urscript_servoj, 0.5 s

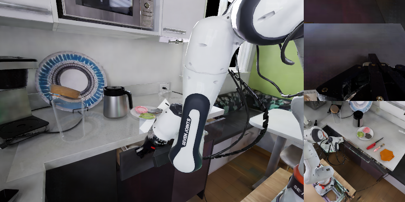R joints 63 36 -27 -143 2 205 37, 488 290 -78, 52 13 -84, -12 99 8, 0. Camera -33 553 378, 82 -48 -30, -49 -87 4
servoj([1.0968, 0.6351, -0.4694, -2.4885, 0.0315, 3.5856, 0.6389])
rq_move(255)

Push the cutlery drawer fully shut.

servoj([1.0189, 0.7357, -0.4632, -2.3423, 0.0016, 3.6108, 0.6402])
rq_move(254)
